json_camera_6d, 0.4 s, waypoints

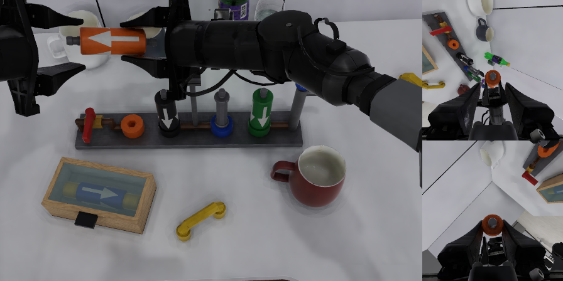R -105 -133 576, -88 -13 45, -2 97 24, 36. L -174 -119 529, 51 -29 81, 6 -93 -37, 49. Camera 719, -2 -50 -86
{"right": {"position": [-0.105, -0.133, 0.576], "rotation": [0.468, -0.201, 0.860, -0.022, 0.971, 0.239], "gripper": 0.036}, "left": {"position": [-0.174, -0.119, 0.529], "rotation": [-0.857, -0.236, 0.459, 0.060, -0.929, -0.365], "gripper": 0.049}}

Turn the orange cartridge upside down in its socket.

{"right": {"position": [-0.105, -0.133, 0.576], "rotation": [0.468, -0.201, 0.860, -0.022, 0.971, 0.239], "gripper": 0.022}, "left": {"position": [-0.154, -0.129, 0.561], "rotation": [-0.853, -0.243, 0.462, 0.066, -0.929, -0.365], "gripper": 0.050}}
